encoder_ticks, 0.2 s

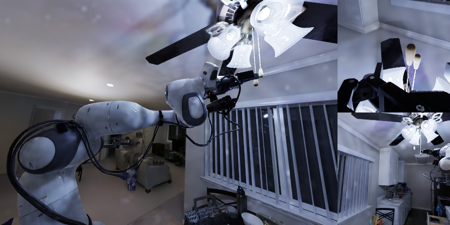R joints -8 -25 4 -107 0 188 3, 555 -26 1083, 97 -6 25, 6 100 1, 88. Camera 169 -375 867, 17 97 16, 98 -18 6
1962,1765,2089,831,2053,4184,2077,88

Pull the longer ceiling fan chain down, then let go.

1964,1702,2085,766,2053,4156,2076,87
